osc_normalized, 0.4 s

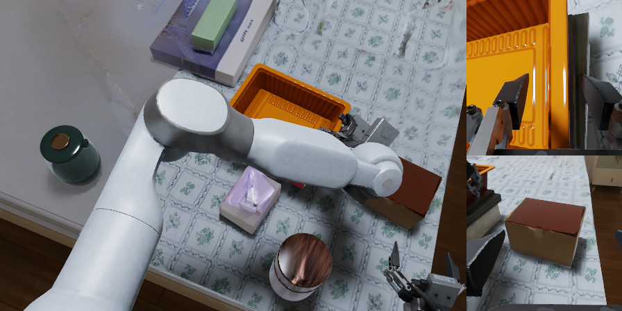R 423 -216 207, 95 15 -27, 15 -99 0, 98. L 627 25 142, 57 28 -77, -13 -90 -42, 51. Camera 101 55 1010, 42 17 -89, 37 -93 0

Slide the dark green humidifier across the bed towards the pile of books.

[0.004, 0.114, 0.018, -0.009, 0.042, 0.122, -1.00, -0.038, -0.079, 0.278, -0.005, -0.009, -0.015, -1.00]
